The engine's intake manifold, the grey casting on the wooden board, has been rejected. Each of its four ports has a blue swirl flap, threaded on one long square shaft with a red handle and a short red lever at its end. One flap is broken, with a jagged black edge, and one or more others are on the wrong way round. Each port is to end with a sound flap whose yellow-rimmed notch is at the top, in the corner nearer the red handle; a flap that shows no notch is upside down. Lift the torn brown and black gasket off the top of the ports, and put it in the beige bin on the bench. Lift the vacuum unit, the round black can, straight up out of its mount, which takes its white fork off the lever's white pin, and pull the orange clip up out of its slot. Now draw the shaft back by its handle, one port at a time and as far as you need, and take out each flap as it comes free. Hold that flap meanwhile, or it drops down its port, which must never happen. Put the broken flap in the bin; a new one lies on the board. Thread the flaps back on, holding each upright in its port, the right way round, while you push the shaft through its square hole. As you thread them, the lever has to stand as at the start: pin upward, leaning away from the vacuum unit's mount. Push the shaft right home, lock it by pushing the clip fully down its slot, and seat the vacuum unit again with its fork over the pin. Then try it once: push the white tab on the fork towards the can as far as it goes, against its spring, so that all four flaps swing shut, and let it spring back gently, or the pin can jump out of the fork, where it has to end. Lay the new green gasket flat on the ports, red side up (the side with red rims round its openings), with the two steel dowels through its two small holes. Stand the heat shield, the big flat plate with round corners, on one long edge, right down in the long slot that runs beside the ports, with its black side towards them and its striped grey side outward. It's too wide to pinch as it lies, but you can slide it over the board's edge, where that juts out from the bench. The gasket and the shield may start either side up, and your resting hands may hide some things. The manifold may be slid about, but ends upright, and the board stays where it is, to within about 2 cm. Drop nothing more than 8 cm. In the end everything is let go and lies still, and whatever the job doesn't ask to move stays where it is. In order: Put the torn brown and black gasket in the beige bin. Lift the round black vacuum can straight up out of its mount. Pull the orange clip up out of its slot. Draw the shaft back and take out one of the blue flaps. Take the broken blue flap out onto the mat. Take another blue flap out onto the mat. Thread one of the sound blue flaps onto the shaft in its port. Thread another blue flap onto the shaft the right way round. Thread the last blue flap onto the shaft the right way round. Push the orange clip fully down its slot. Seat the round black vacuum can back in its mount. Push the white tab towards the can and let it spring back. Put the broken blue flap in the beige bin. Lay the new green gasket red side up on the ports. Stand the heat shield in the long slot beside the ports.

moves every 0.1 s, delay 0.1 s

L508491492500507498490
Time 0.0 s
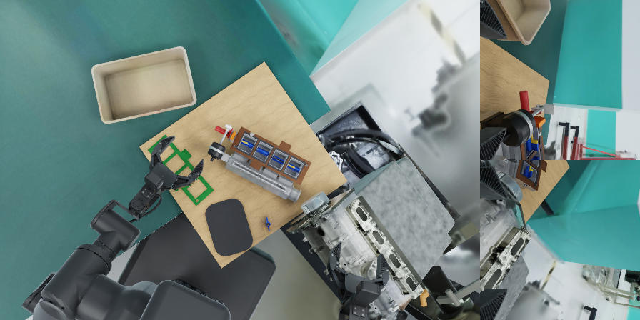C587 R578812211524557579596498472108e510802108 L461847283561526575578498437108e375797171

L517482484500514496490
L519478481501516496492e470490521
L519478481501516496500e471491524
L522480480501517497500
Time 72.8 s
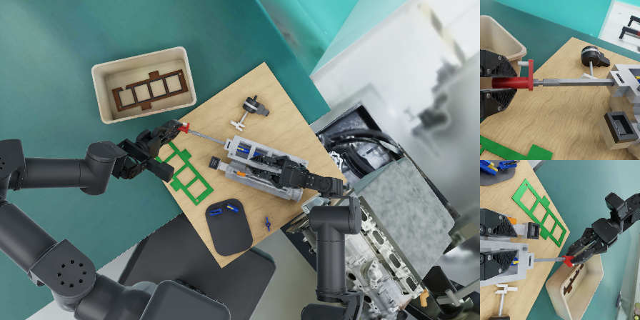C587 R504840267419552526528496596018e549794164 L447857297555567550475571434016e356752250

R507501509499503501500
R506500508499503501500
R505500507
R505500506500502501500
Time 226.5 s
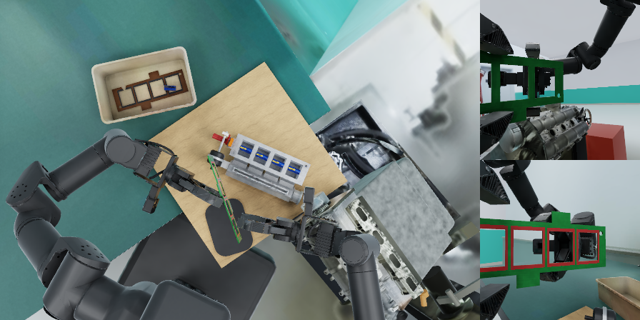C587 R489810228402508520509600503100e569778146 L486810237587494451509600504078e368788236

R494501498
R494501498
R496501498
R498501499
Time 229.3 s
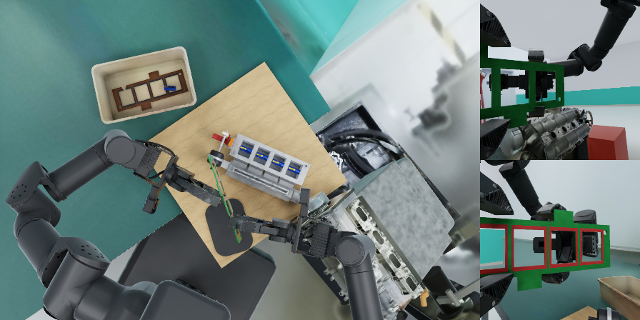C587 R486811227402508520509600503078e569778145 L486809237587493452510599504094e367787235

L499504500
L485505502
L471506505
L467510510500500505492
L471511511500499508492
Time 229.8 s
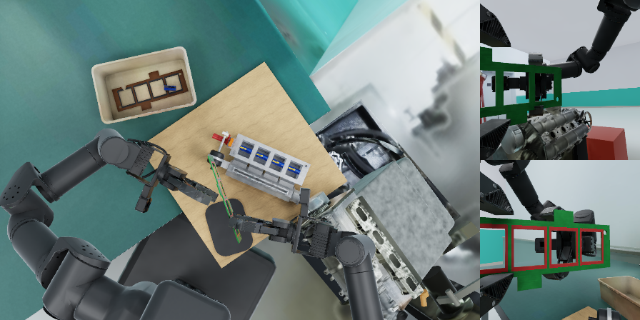C587 R486811227402508520509600503078e569778146 L480810238587493452510599503093e363784235

R508505505505496495490 L484513508499498514484
R515510511510493489490 L496516502499497519484
R519509518513493487490 L501514497499498519484
R519508518513493488490 L502515496498498520484
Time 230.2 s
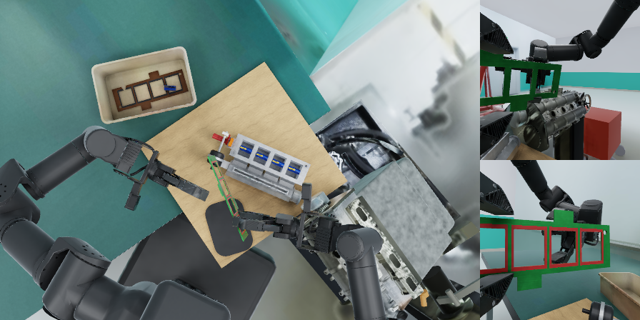C587 R490815229402516515518598512078e569777150 L475813241589509455490600501076e358777237

R518510517512493487490 L502516497498497520484
R518510517512493487490 L502515498499497519485
R518510517512493488490 L502517497500498519491
R517511516512492487490 L502517497501498519500
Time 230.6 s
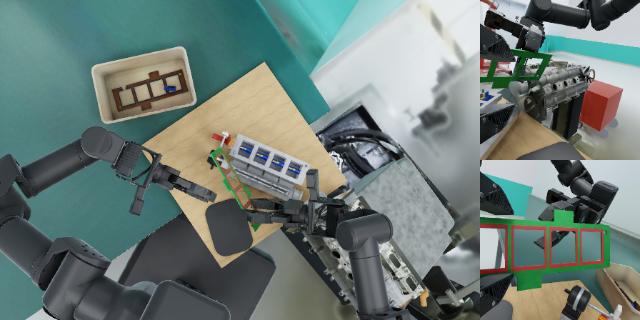C587 R498819235406532509533589531078e570773157 L477819240585532458463593497057e356772239

R517512516512492487490 L502518498502497519500
R517511516513492487490 L501519498502497519500
R518511515512493487490 L501519498503497519500
R518511515512492488490 L501520499503497519500
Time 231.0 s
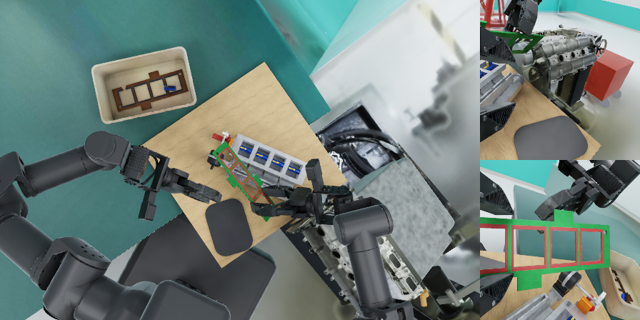C587 R506825241412548506544575550078e571769161 L478826239575555463439579496055e356771240

R518512515512492488490 L502520498503497518500
R518513515512493487490 L503521499504496518500
R518512515512493487490 L503521499505496518500
R518511515512492487490 L502522499505496517500
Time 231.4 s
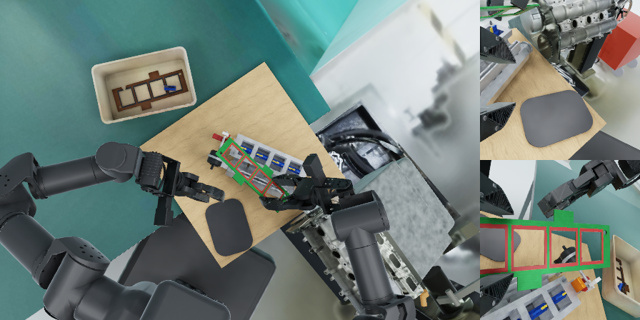C587 R514830247422562506550556566078e572767164 L478835240559576471420560495055e360775241

R519512515511492487490 L502524499505495516500
R519512515511492487490 L501525500505494517500
R518512515512493488490e499502500 L501526499505494517500
R518512515512493488490e499504499 L502526500506494516500
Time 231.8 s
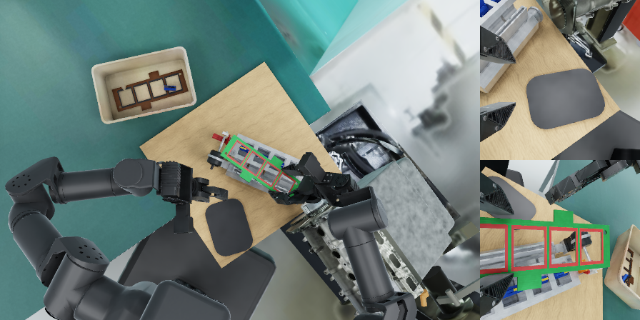C587 R522835254434574510550534580078e572765165 L478845240540590481408539492055e368785240

R517513514512492488490 L501528499506493516500
R518513515512492487490 L499530500506492516500
R516515514510494488490 L498530500506492514500
R513515512508495491490 L498527501506493512500
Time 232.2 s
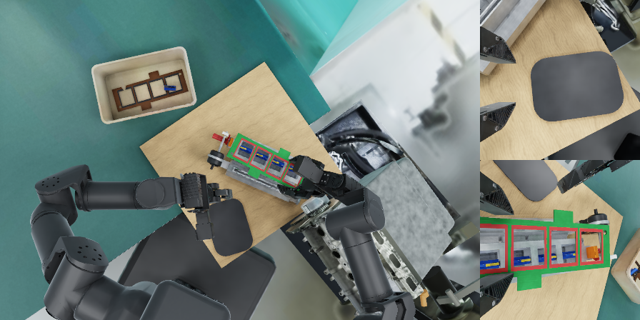C587 R529840260447583517545511589078e572766165 L479857241520598493403519484055e380794237

R509514509507495493490 L498522500504494510500
R503513505504498496490 L498518500503495508500
R498513502 L497514502503496506500
R496511502 L497512501503497505500
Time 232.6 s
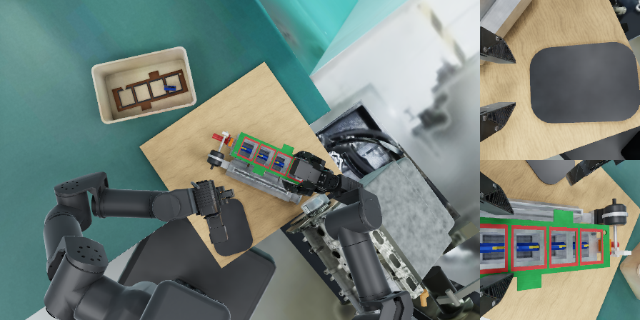C587 R532845263453586521541500591078e571767165 L479865241508600500403508477055e387799234

R497509502 L497510502502498505500
R498508502 L498508501502498504500e508499506
R498507501 L498507503502498504500e507498508
R498507501 L497507503502499504500
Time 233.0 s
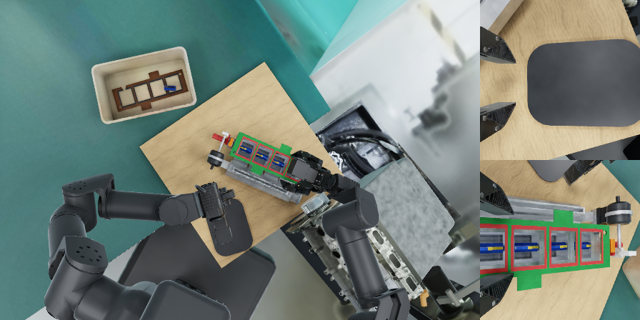C587 R531848263453586521541500591078e570768166 L478868241503600503404504474055e391801234

R498507502 L497507503502498504500
R499506502 L497506501502498503500
R499503501 L498504501
L497502501e501498504
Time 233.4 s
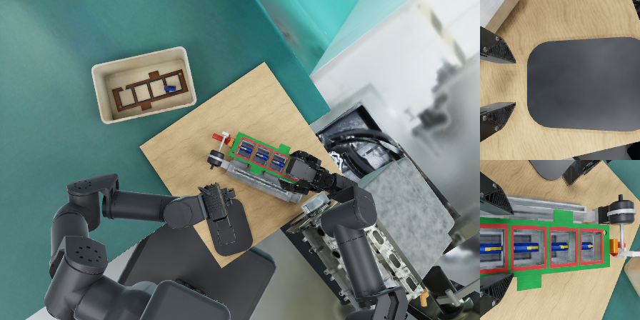C587 R530851263453586521541500591078e569769167 L478870241500600505404501472055e393801235

L497501501e500498504
L497501503
L498501502
L498501502
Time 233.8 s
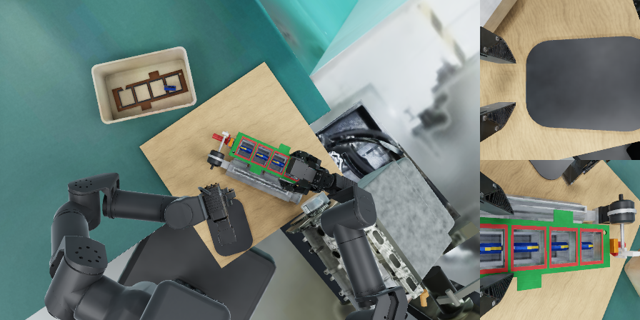C587 R530851263453586521541500591078e569769167 L478870241499600505404501472055e393801235

L498501502
L498501502
L498501502
L498501502
L498500501
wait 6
R500502500
R500504500
R501505500
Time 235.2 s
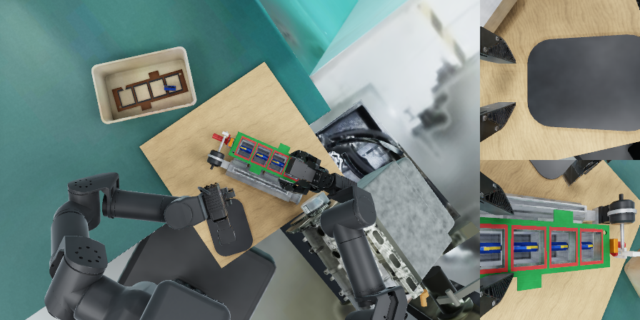C587 R530851264453586521541500591078e569769167 L478870241499600505404500472055e393801235

R501505500
R501505500
R500505500
R500505500
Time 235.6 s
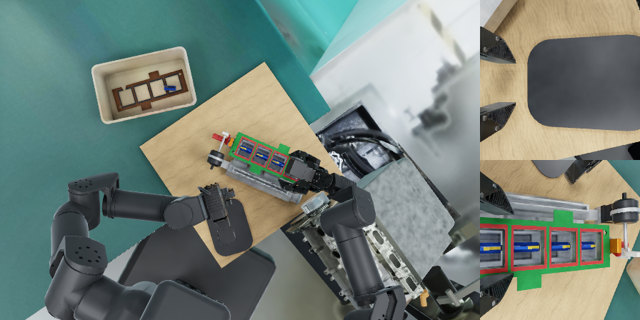C587 R530853264453586521541500591078e569770167 L478870241499600505404500472055e393801235

R500505500
R500504500
hold
hold
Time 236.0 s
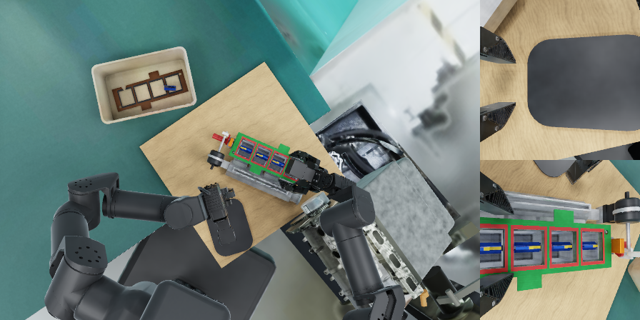C587 R530854264453586521541500591078e568771167 L478870241499600505404500472055e393801235

hold
R500502500
R500502500
R500502500500500500515
R500501500500500500515
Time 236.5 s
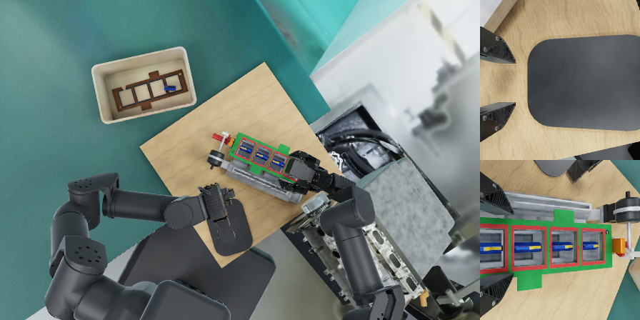C587 R530855264453586521541500591079e568771167 L478870241499600505404500472055e393801235

R501501499500500500512
R502500499500500500505
hold
R502500499
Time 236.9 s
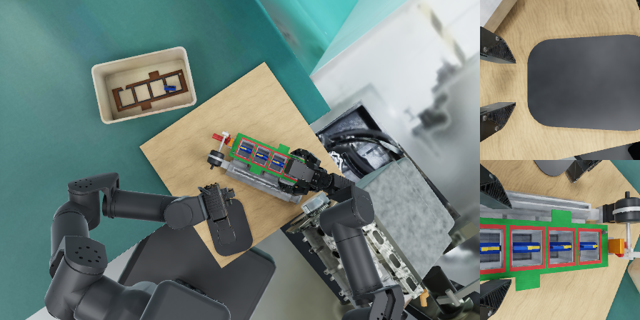C587 R530855264453585521541500591091e568771167 L478870241499600505404500472055e393801235

R502500499
R502500499
R502489499
R502478499
R502470502
R502469502
R502481501
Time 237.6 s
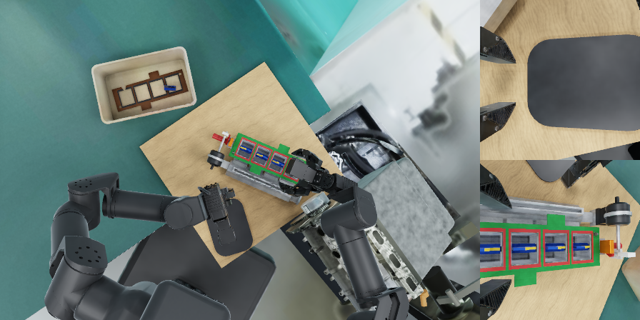C587 R530847263453586521541500591091e570768166 L478870241499600505404500472055e393801235

R501492501
hold
hold
hold
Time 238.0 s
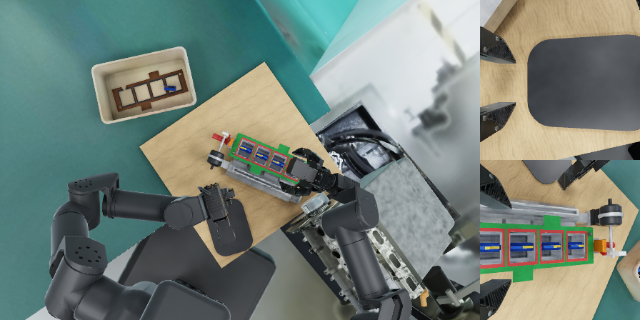C587 R530844264453586521541500591091e571767166 L478870241499600505404500472055e393801235

hold
L500503500
L500506500
L500509500
L500509499
L501508498
L501508498e502498505
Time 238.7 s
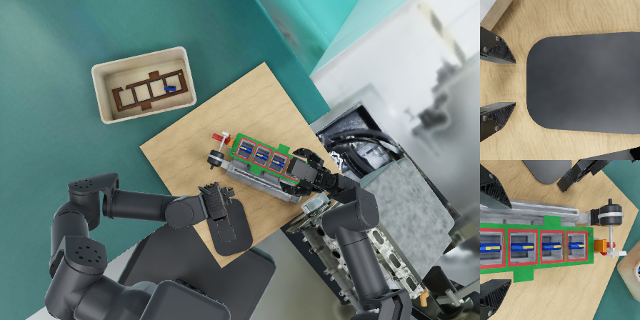C587 R530844263453586521541500591091e571766166 L477873242499600506404500471055e393801235

L501509498e502497506
L500508502
L500505501
L500500500
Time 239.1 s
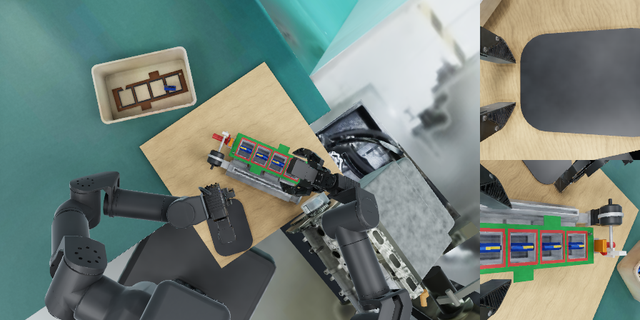C587 R530844263453586521541500591091e571766166 L478876241499600505404500472055e394800236

hold
L500499500
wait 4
L500500496500498500500
L500500492500497500500
L501500491
L501500490499498500500
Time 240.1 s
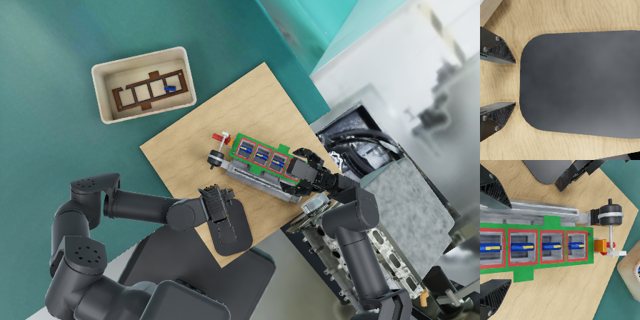C587 R530844263453586521541500591091e571766166 L477875240498600506405500469055e394801235

L501500490499496500500
L501501490e502500501
L501501490499498500500e502500502
L501500491500496500500
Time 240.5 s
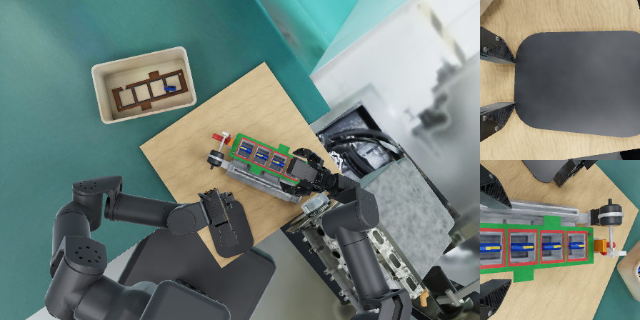C587 R530844263453586521541500591091e571766166 L477875237498600505406500465055e394801234

L501500493
L501500489499497499500
L500500488499495499500
L500501485499494500500
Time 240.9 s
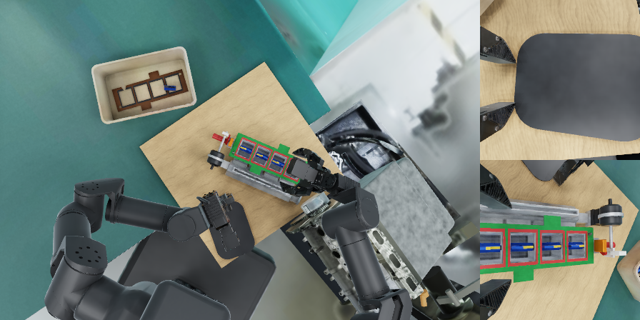C587 R530844263453586521541500591091e571766166 L477875236498600506409501459055e395802233

L500501485499494500500e505503497
L500501489499497500500e504500502
L501500492500497500500
L501499492500495500500
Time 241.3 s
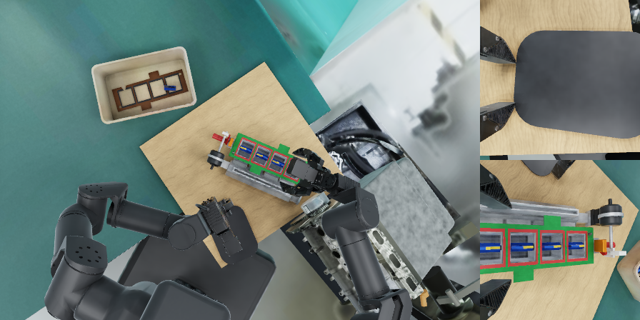C587 R530844263453586521541500591091e571766166 L476875231497600505412500453055e396803232

L501500487499494500500
L501502486499494500500
L501502489499496500500
L500502490499497500500e504500501
